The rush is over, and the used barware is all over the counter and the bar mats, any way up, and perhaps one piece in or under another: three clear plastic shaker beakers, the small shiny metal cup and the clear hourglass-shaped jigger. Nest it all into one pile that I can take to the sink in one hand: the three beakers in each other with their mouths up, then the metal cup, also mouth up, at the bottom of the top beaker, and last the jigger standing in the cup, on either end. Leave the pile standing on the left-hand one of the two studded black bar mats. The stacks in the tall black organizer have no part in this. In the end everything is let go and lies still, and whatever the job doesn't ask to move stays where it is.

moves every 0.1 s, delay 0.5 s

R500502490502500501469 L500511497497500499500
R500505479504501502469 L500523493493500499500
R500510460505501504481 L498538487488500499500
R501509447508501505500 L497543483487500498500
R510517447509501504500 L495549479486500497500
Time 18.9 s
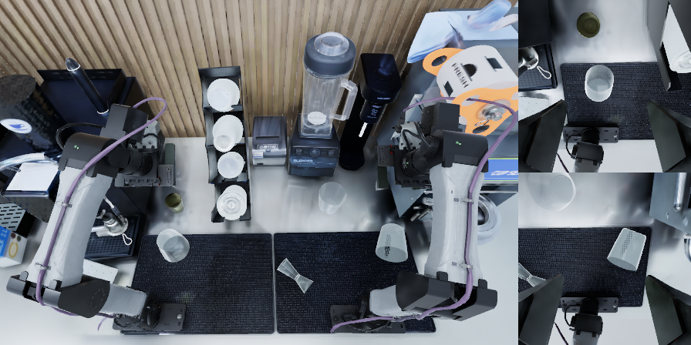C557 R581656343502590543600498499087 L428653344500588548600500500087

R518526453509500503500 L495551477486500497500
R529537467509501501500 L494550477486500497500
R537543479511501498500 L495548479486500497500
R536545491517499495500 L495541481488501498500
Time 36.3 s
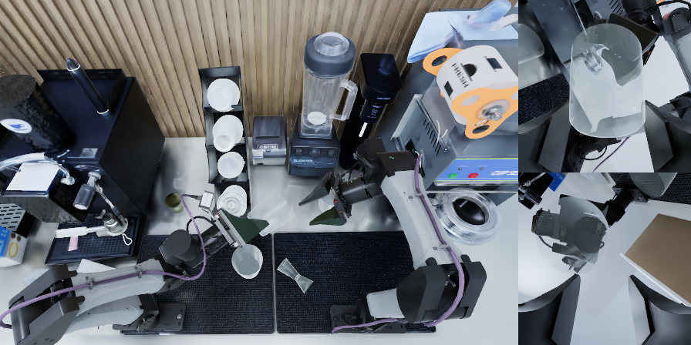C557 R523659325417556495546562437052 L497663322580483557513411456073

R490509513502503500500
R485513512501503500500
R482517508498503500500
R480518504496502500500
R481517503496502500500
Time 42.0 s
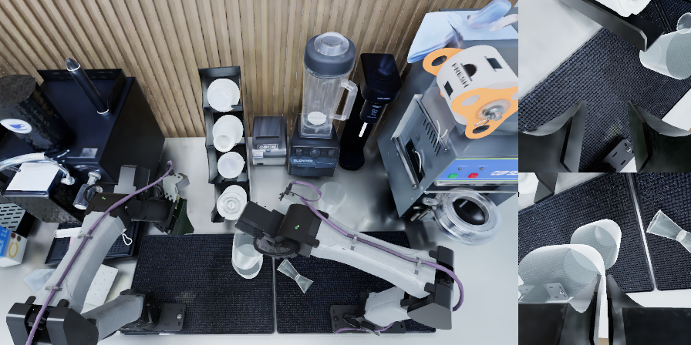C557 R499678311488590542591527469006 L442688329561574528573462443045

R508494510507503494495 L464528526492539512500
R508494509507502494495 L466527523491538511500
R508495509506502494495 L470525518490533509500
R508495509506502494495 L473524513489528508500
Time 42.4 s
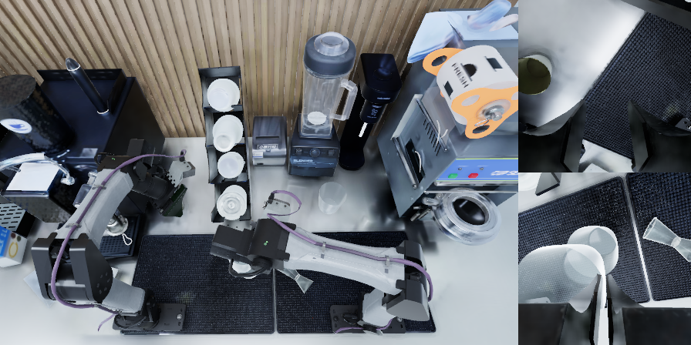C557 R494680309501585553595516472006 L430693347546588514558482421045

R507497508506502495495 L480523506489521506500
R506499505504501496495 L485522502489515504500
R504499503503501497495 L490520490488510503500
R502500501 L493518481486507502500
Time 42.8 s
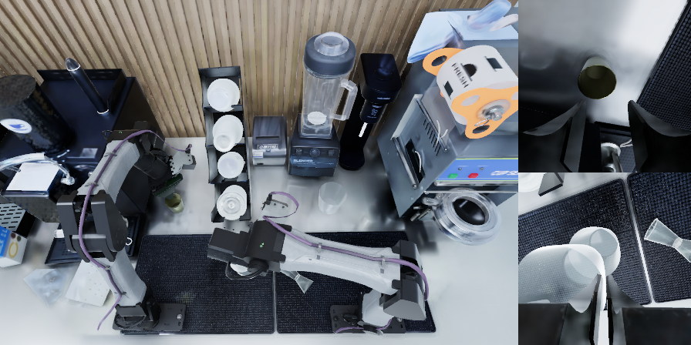C557 R494680309502584554595515472006 L420699365536593505531493405045

L494517475485505501500
L495517475485504501500
L496517475485503500500
L496518475485502500500
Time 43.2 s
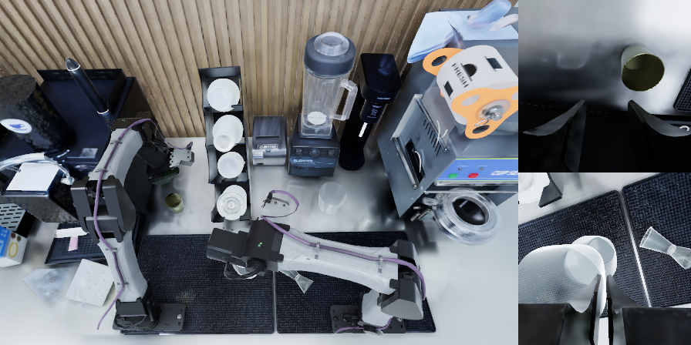C557 R495679311506581558595513471006 L414701377531595503514499401045

L496515477486502500500
L498509480489501500500
L499504484492501500500
L500500489495500500500
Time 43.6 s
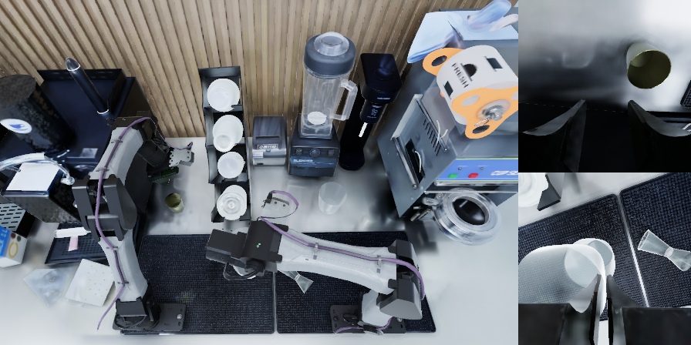C557 R496679311508580559595512471006 L414701378530595503511500401045

L500500493
L501500497
L501501499
L500501500
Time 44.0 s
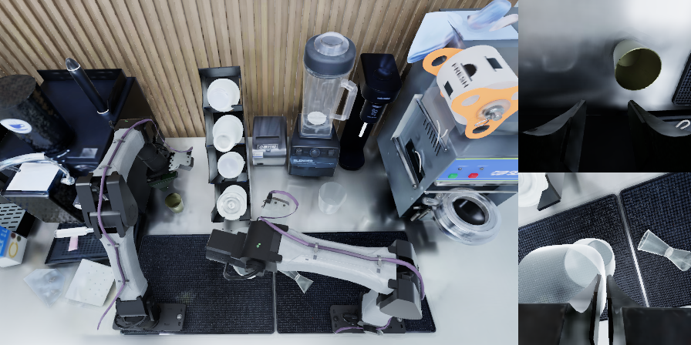C557 R496679311508580559595512471006 L413706374530595493509490401045

hold
hold
R496510499
R492520498
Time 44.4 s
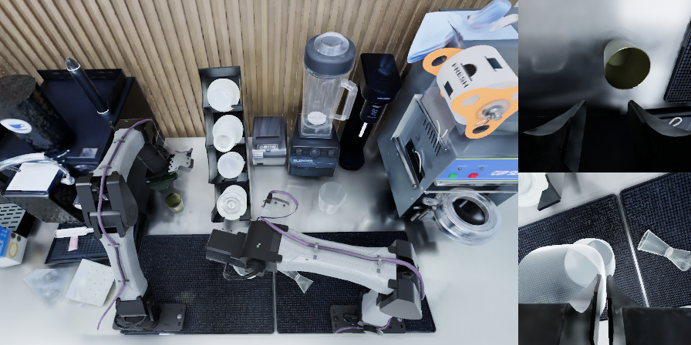C557 R496679311508580559595512471006 L413705371530595490508486401045

R490528499
R488534500500500502495
R490533502500501502495
R493530501
R495525501500500502495
R498523500500500501495
R498515500500500501495
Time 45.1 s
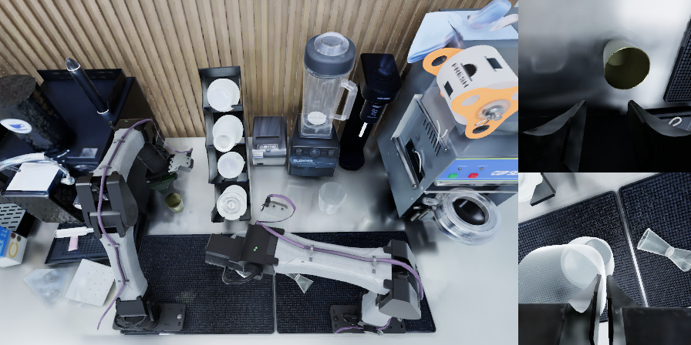C557 R495683310509581559595511471006 L413705371530595489508486401045

R499510500500500500495
R498506500
R499506500
R499506500500500500529
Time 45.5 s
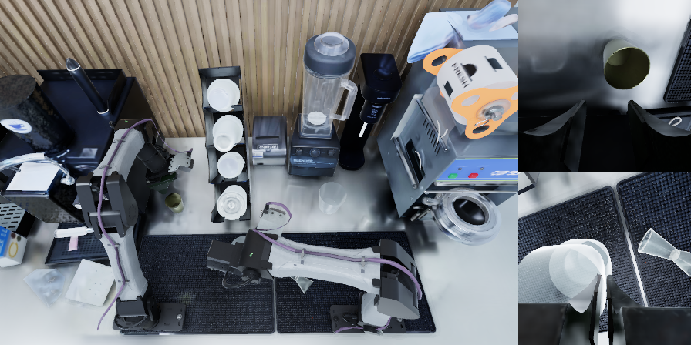C557 R495692310510581558595509471006 L413705371530595489508486401045

R499506500500500500529
R499506500500500500523
R499506500
R508495495499501496500
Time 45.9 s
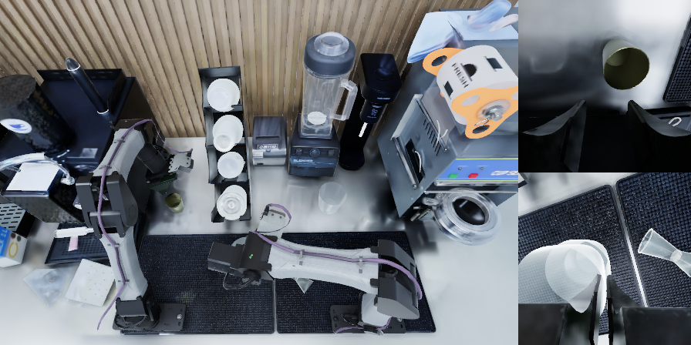C557 R496693310510581558595509471006 L413705371530595489508486401045

R515483490498501493500
R510463487499501496500
R502447486500501500500
R509452508500494503500
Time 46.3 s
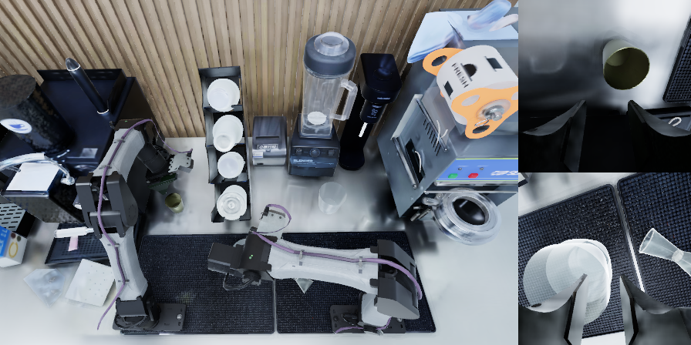C557 R495694310510581558595509471034 L413706371530595489508486401045

R523466530499487502500
R544479547499485501500
R549481553500485504500
R549486549502484505523
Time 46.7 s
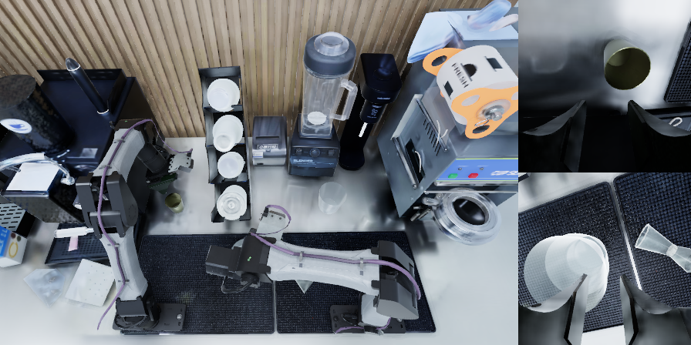C557 R495689308510581558595509471034 L413706371530595490508486401045

R548492546503484505523
R548498546504483504514
R549499546505483504500
R545501545507480504500
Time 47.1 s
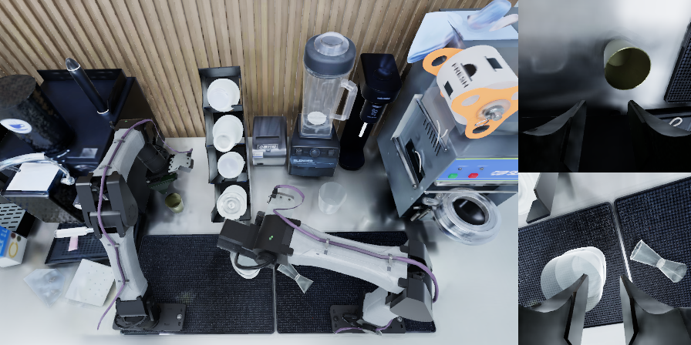C557 R503680318506581558596511475034 L413706371530595490508487401045

R542502545508477504500
R538505544509473504500
R536506545510471504500
R535509544510470503500
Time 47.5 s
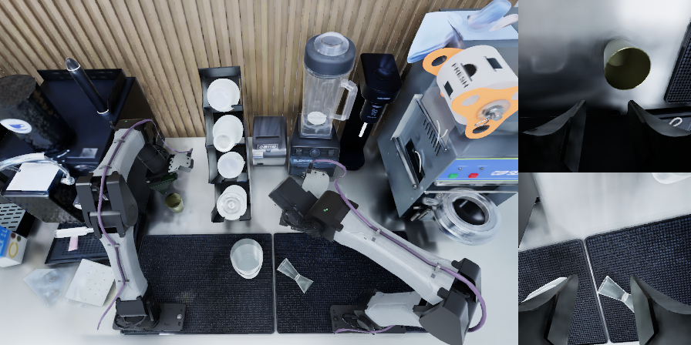C557 R524681333503581558597511479056 L413706371530595490508487401045

R534513545509470502500
R529517540507472502500
R526516536506474502500
R520510528506480502500
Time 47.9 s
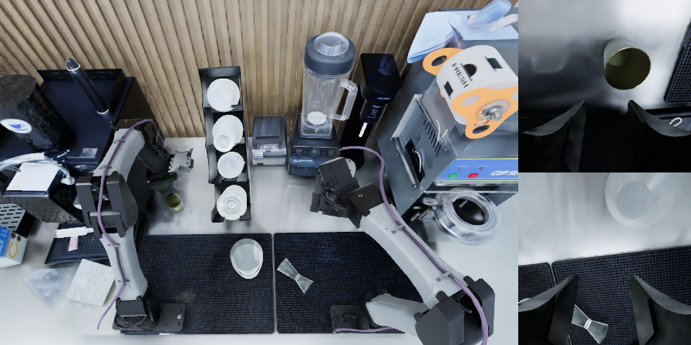C557 R542687345499582557598511485056 L413706371530595490508486401045

R518505524505486502500
R508493521507490502500
R502485520509492503500
R498481518510493502500
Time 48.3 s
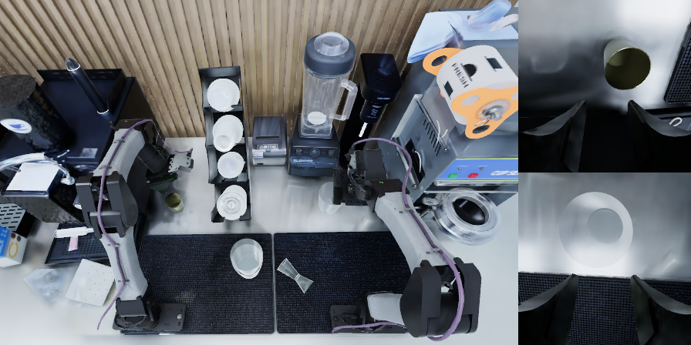C557 R560697357489583554599511503056 L413706371530595490508486401045

R498482517510494503500
R498482517509495503500
R498482517509496503500
R498484515508497502500
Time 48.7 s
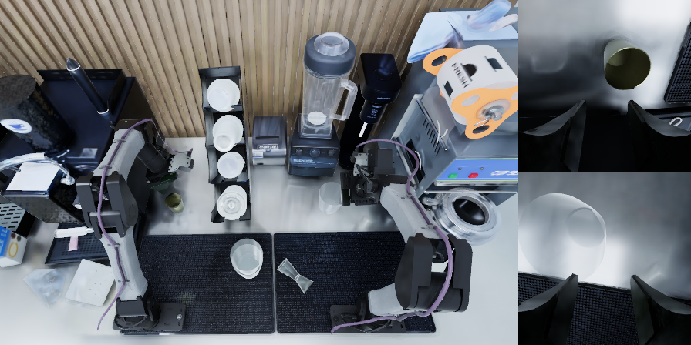C557 R566705359484586548599512511056 L413706371530595490508486401045

R498490510506498502500
R499495504503499501500
R500497502
R500498500
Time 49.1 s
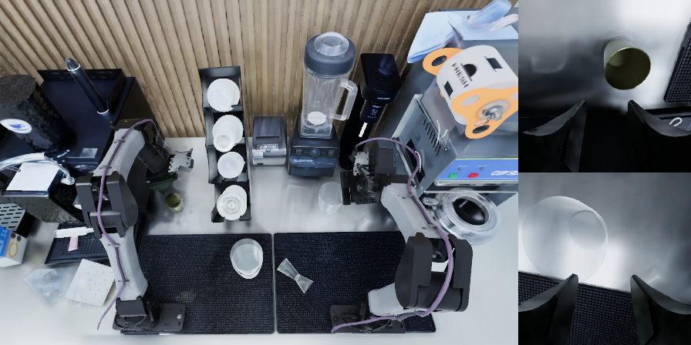C557 R566703361482585550598512515056 L413706371530595490508486401045

R500498500
hold
R501498500
hold
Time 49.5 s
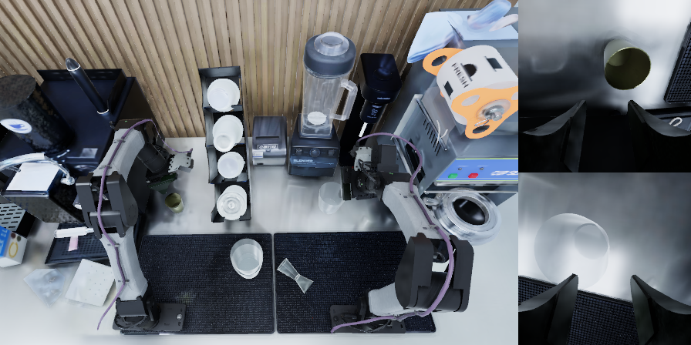C557 R565701364479581554598513518056 L413706371530595490508486401045

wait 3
R501503507502500500500
R501507515504500499500
R501512518504500499500
R500520517
R498526513
R497529511
R496529507496501500500
R495531503495501500500
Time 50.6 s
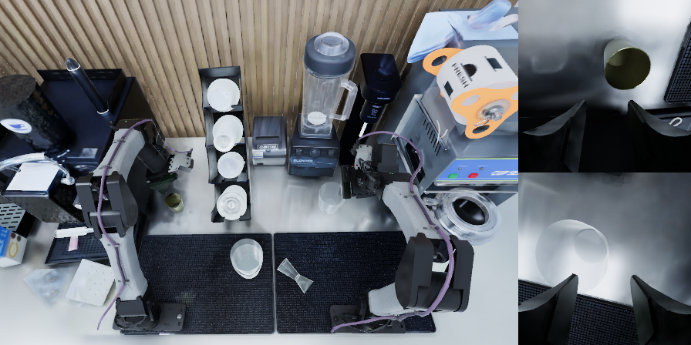C557 R565700366479579557598513518056 L413706371530595490508486401045

R495527498494501500460
R495522495494501500460
R497519493494501500460
R497518493495501500483
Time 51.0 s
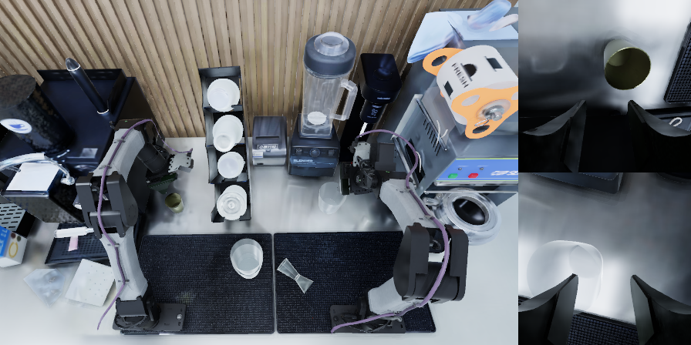C557 R566702371479578560598512519056 L413706371530595490508486401045

R497518493495501500493
R497519493494501500500
R497519492494501500500
R497518492494501500500
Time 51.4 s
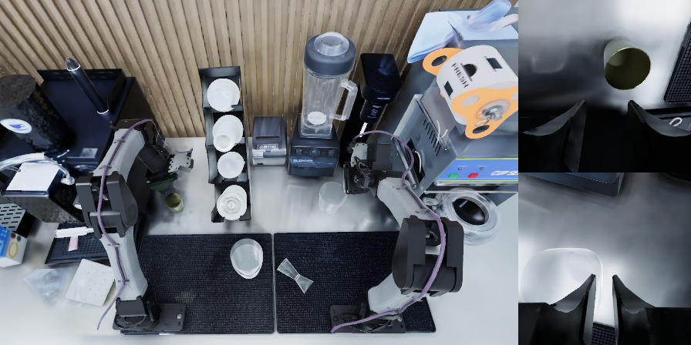C557 R565706373479578559597512519013 L413706371530595490508486401045

R497518492494501500497
R498518491494500500497
R498510482490500500497
R497503473486500500497
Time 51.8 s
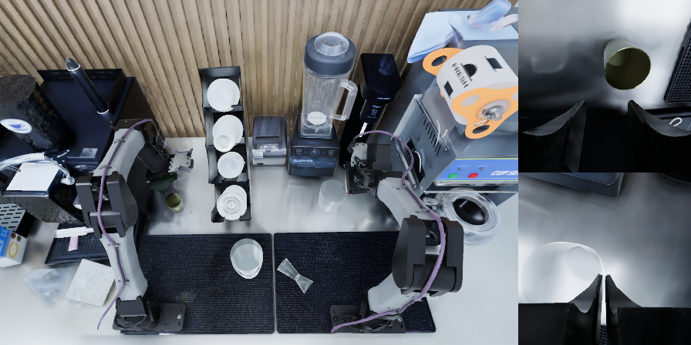C557 R565706373479578559597512519004 L413706371530595490508486401045

R485489463483494502497
R473475454481487504497
R457461448482478507497
R445447447486471510497
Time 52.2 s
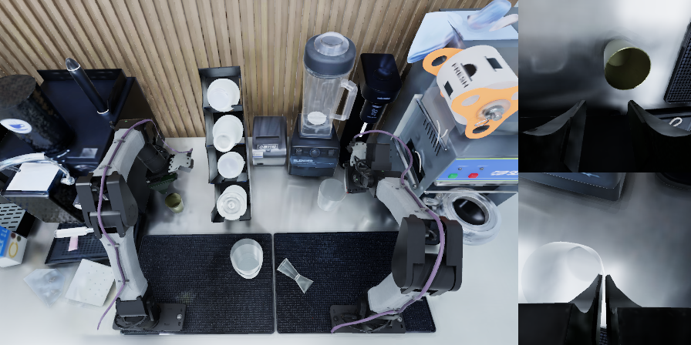C557 R565706374479577560597513518004 L413706371530595490508486401045

R438438448489468512497
R437436447490468513497
R439437447488469514497
R441437446486471514497
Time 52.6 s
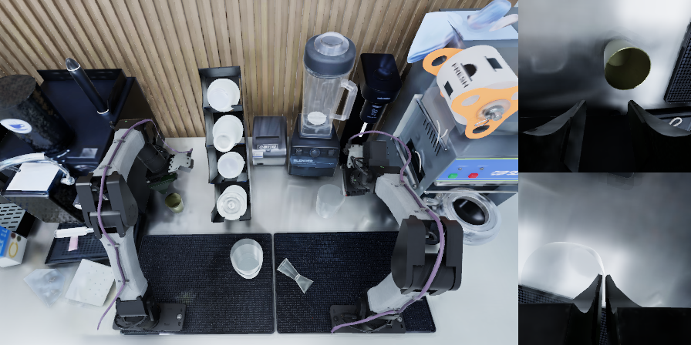C557 R562705368477583551597515519004 L413706371530595490508486401045

R442439454487472513497
R442446460487474511497
R441457459491477507497
R441463456496480505497
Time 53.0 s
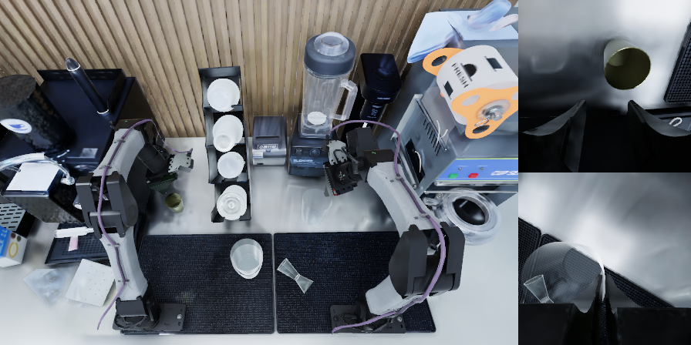C557 R545692359460586533587524543004 L413706371530595490508486401045

R438468456506484502497
R437470463514488501497
R440476463519492499497
R444473465524494500497
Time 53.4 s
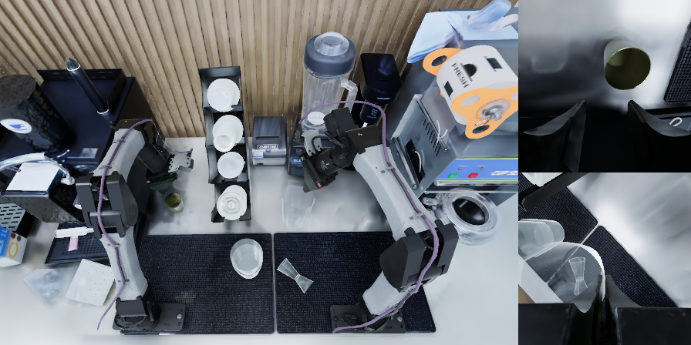C557 R523671351444581514566534567004 L413706371530595490508486401045

R455480468521495501497
R465491472517496502497
R486506483508499500497
R503513490503501499497
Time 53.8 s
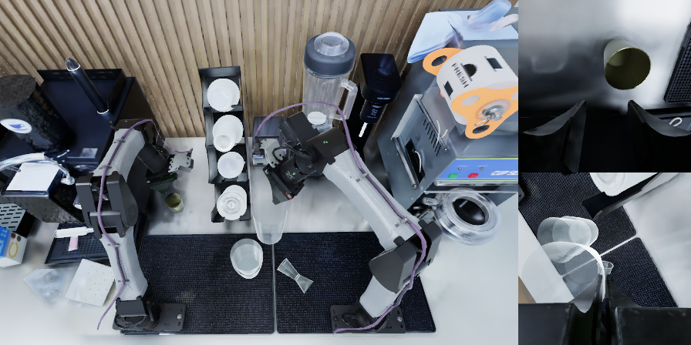C557 R500666337442582504549530582004 L413706371530595490508486401044

R509503498502502501497
R507491500503502503497
R504483502504502505497
R504483501504501505497
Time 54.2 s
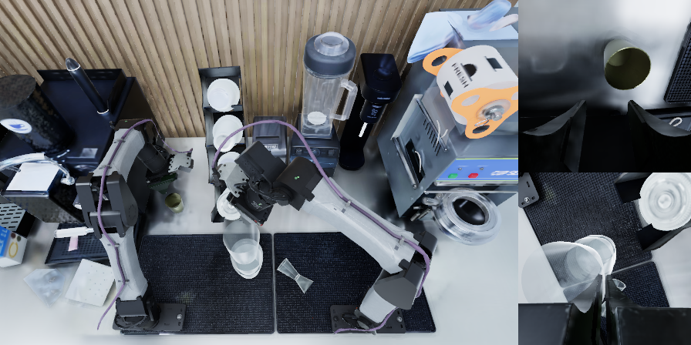C557 R483665322442581509536516592004 L413706371530595490508486401044

R504484500503501504497
R504484500503501504497
R504487500503501503497
R503491501502501502497
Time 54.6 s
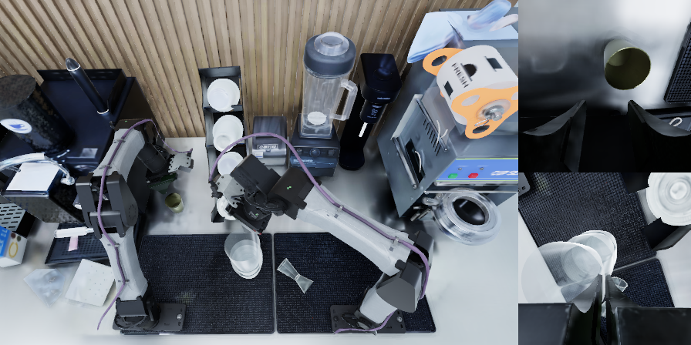C557 R484671320446584509537514592004 L413706371530595490508486401045

R501496502
R500500502
R500501502
R500501502
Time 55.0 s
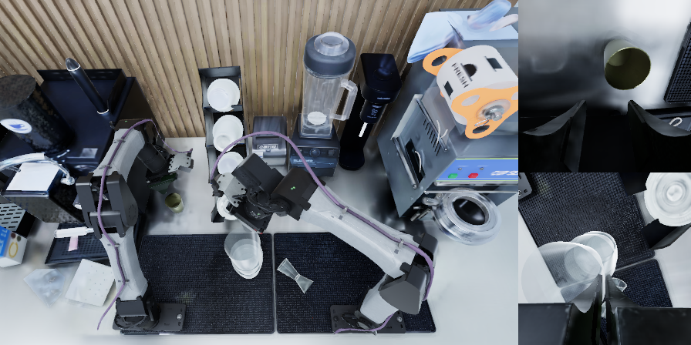C557 R484668320444582511537514592004 L413706371530595490508486401045

hold
hold
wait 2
R496501505504501502497 L501505504502500500500
R493501509508501503497 L503511509504500500500
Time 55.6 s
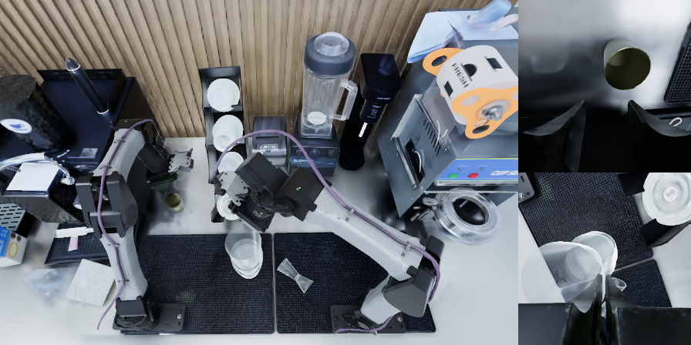C557 R485667320443581512538513592004 L413706371530595490508486401044

R494505508509501503497 L504516509504500500500
R496507503508500502497 L505516509504500500500
R497508500507499502497 L506516507504500500500
R496509499506499503497 L507516506504500500500
R495512498505498503497 L508516505503500500500
R495515498504498503497 L509514505504500500500
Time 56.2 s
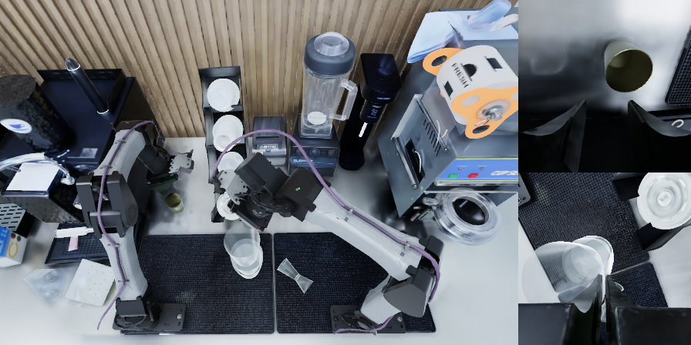C557 R484667322442580515539511592004 L413708371530595490509487401044

R496516498504498502497 L510512504503500500500
R496517498503498502497 L511512501
R498515497503498501497 L509505502502501500500
R499514496502498501497 L507501501
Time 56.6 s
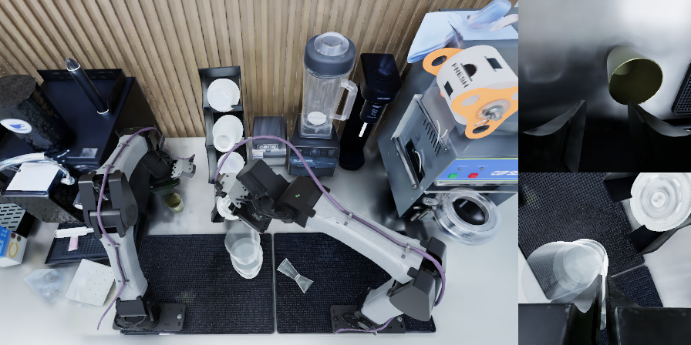C557 R484672323442579519540507591004 L413714371530595490509487401044

R500509495 L505496503502501500460
R501508494501498499497 L505496503501501500460
R500507495501498498497 L505496503502501500473
R500507496500498498497 L505496503502501500495
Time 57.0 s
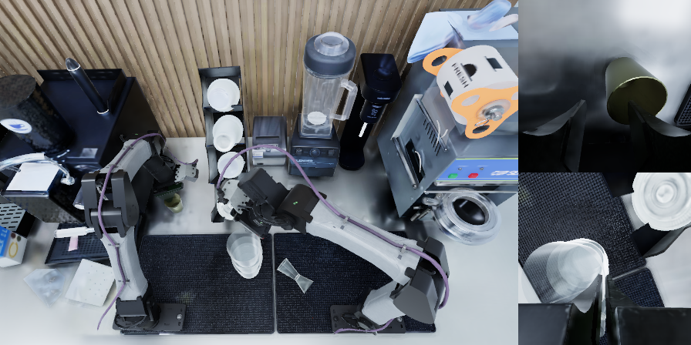C557 R485678323442579520540507591004 L414719370530595490510486401044

R500507496500498498531 L505496503502501500495
R500507496500498498531 L504495503501501500495
R500507496500498498524 L503496503
R500507496500498498500 L501496503
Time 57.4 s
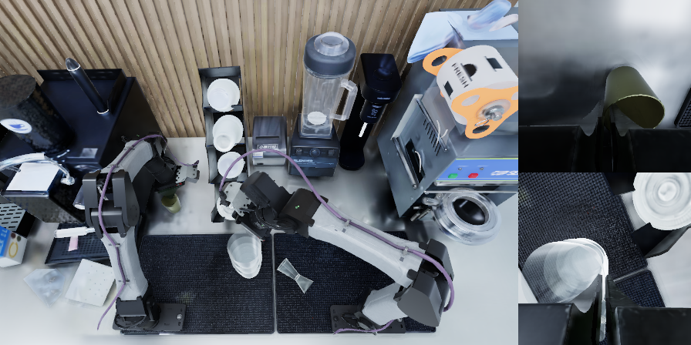C557 R485680322441578520540507591004 L414720370530595490510486401005

R509500491498498495500 L500484498499499500495
R518492488496498493500 L500472493497499500495
R526476484495498493500 L505458483500495497495
R531459482495499495500 L509449473503490494495
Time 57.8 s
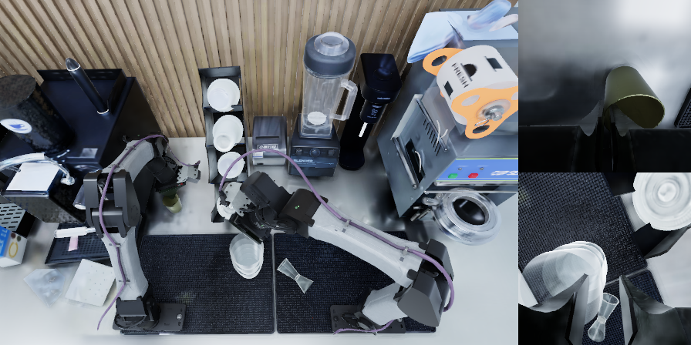C557 R485680322441578521540507591033 L416720370530595489509486401006

R525446490500502516500 L514437457508485491495
R521442496505505534500 L518429447511481488495
R536461492504510537540 L520430440512479486495
R541476489502511535540 L521435441512478485495
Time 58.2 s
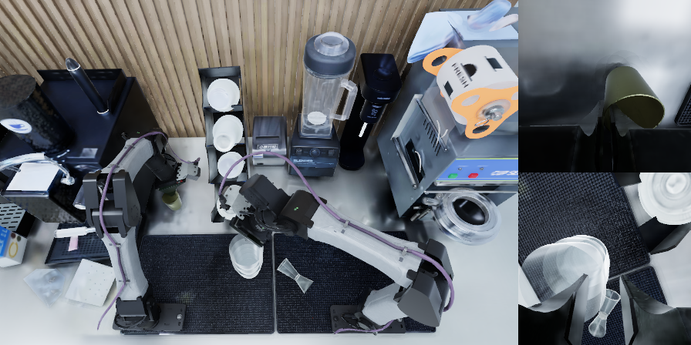C557 R486681320443580518539507592033 L416716371530595491510487401006

R541503481500511522529 L522441438507478484495
R540523476499512511506 L523444435504479483495
R535544472500511494500 L527443434499481481495
R535557475501513481500 L531442432496483479495
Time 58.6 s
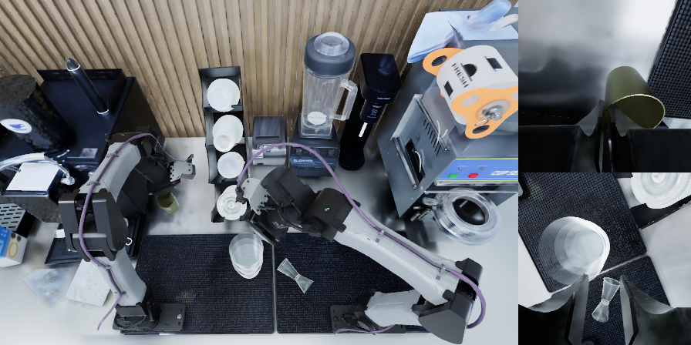C557 R496668319434571523542510590041 L419699358535594502522494403006

R531562476501514478500 L535437442493487475495
R535566477501516479500 L537429454494489473495
R539565480501518483500 L543430465492490473495
R541558483502518487500 L549436469489491475495
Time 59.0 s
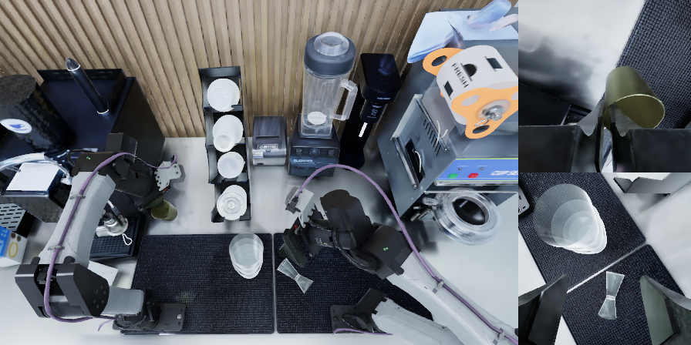C557 R512672312426557535552517584077 L424678341542587523542504410006

R537548487502517491500 L550457483491489484495
R533543489502515491500 L547475499494486494495
R525533490501510493500 L545499505493484505495
R518526491501506495500 L543510511494482513495
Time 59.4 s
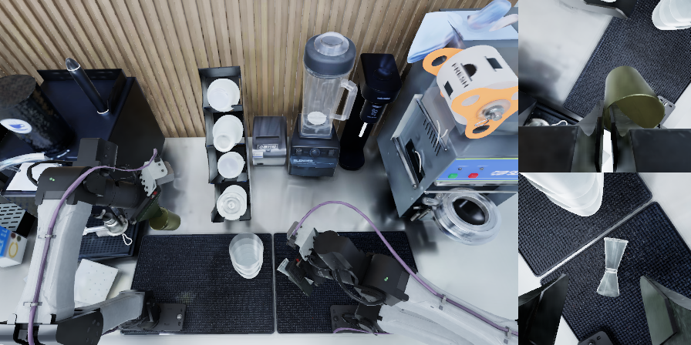C557 R518689302437568538556506583077 L432661327553580529554494416006

R514514497501506497500 L547523509493483519495
R511507501500506497500 L550531507493485523495
R510503504500506497500 L548532506494488522495
R510503503500505497500 L542529504494489520495
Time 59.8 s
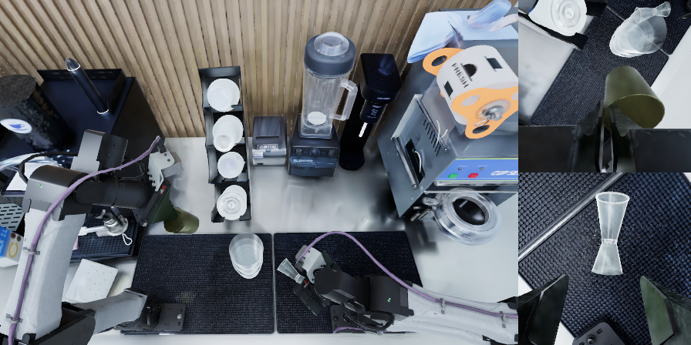C557 R528708294447573544562498578077 L449646318563574524556479420006

R509503503500504497500 L534520505497492514495
R509503503500504497500 L530513505499495509495
R508503502500503497500 L518505505501497504495
R507502502500502498500 L507501505502497501495
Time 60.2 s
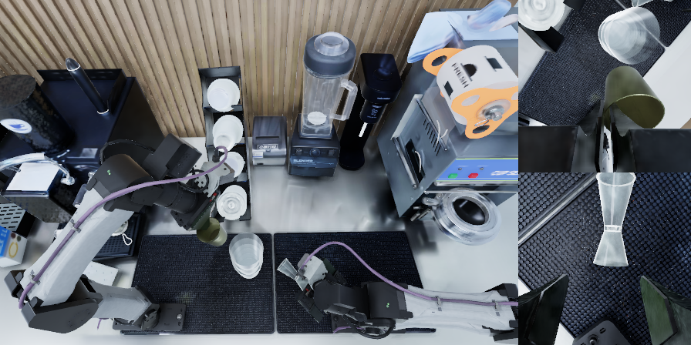C557 R529712292449573545563497577077 L467655314543589514563482424006

R504501501 L499498505502497500495
R502500501 L498497504502498500495
L499497504
L499497505503499500495
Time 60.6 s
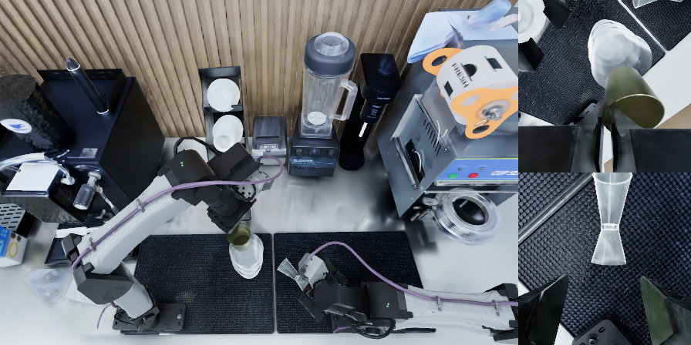C557 R530713292450574546565496576077 L480663315528596509568487427006

L500497505
L500498504
L500499502
hold
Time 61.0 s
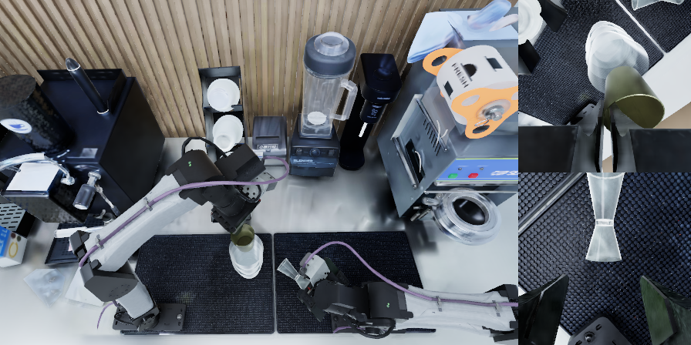C557 R532713292452575547566495575077 L481663315527596509569487428006

hold
hold
R493501502501499502500 L503507501503499503495
R486502504501499504500 L505514501506497506495
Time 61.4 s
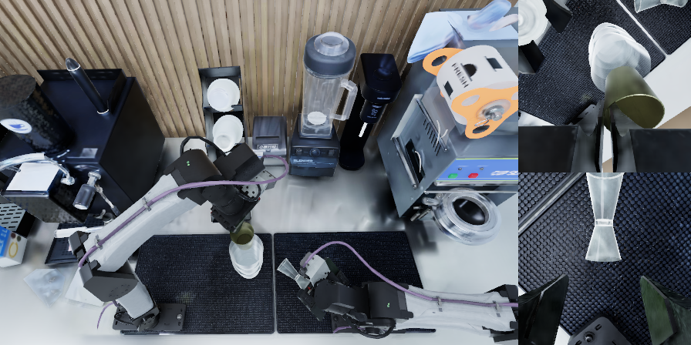C557 R532713292452574547566495575077 L481662316527596511569489429005

R484505505501500504500 L507522499506498507495
R483506505500499503500 L510527498505499506495
R483507505500499503500 L510526501504499503495
R483506505500498504500 L510523503504499500495
R483507503500497504500 L509522503503500499495
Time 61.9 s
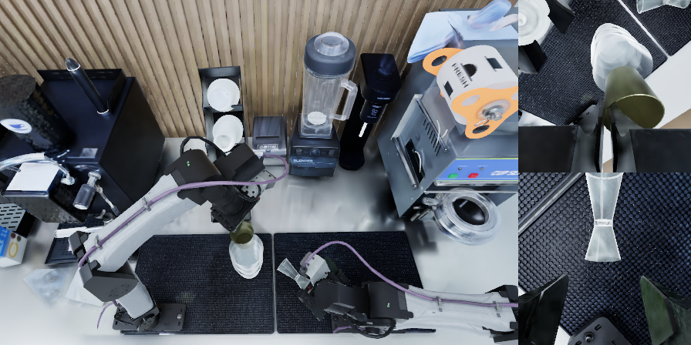C557 R532713293452574547566495575077 L480662316526596512570490429006

R483506502500496504500 L508520502503500498495
R483506502499496504500 L507517502503500496495
R483506503499496504500 L506515502503500496495
R484506503499496504500 L505513501503500495495
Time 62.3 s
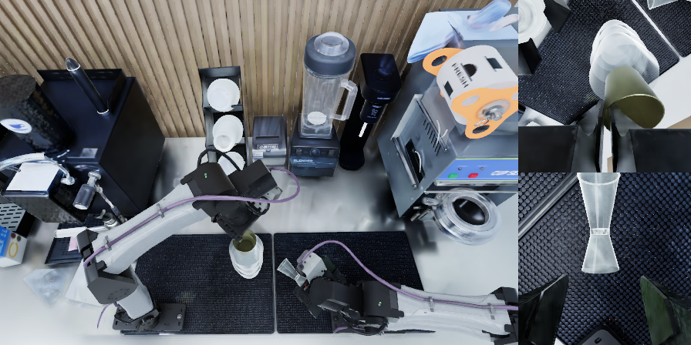C557 R530716295454574549569494573077 L481669314518597515570499429005

R484506502499496504500 L505511501504500495495
R486506502499496503500 L504512501503500495495
R488507502499496502500 L503513501503501495495
R492506499499497501500 L502512500502501496495
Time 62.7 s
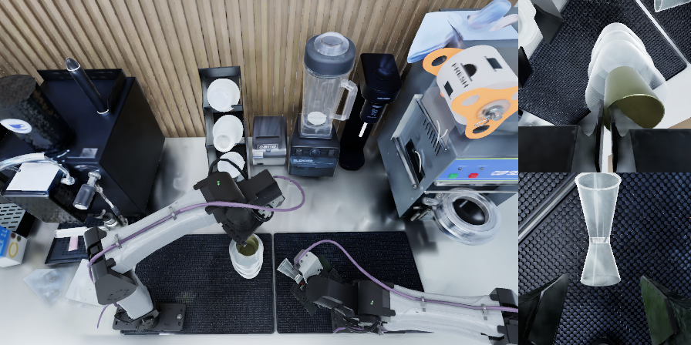C557 R528719297455574550569494572077 L482678314514598515570501429005

R495504497499497500500 L500511499502501497495
R493501497499497502460 L500504499502501497495
R492500497499497502460 L499500498502501498495
R493501497499497502466 L500497499502501497495
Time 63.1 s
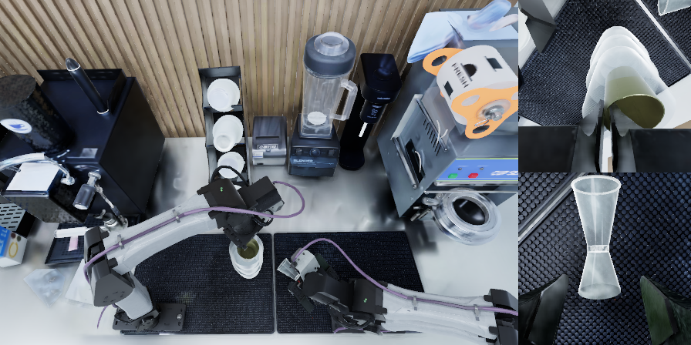C557 R527721298455574550569494572077 L482684314514598515570501429005

R494501497499497501486 L500497499502500497495
R493500497499497502487 L500497499502501497514
R492500497499497502487 L500497499502501497506
R500495495498497498490 L499497499
